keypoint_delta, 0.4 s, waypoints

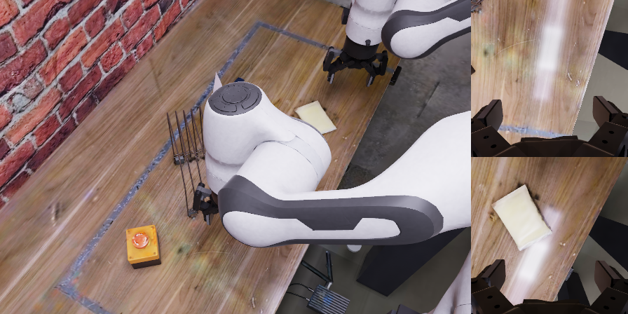R 287 798 738, 0 100 -1, 99 0 -10, 85. L -4 742 322, -1 99 -11, 96 -2 -28, 85. Camera 996, 0 84 54, 100 0 0

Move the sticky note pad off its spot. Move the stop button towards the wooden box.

R450644524508500452495499551 L357590560513493495505494434
